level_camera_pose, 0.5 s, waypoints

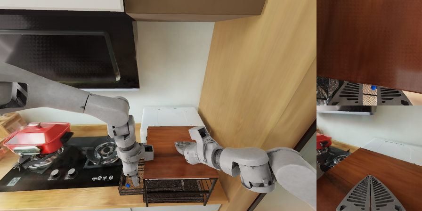R 93 468 437, -42 55 72, 86 -1 51, 0. L -99 612 354, 6 100 4, 19 2 -98, 39. Base. Camera 748, 0 50 87, 100 -1 0
R523617359458555572586499551000 L475653338506600504519502402039 B500500500

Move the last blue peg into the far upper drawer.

L468647335513599499487501401041
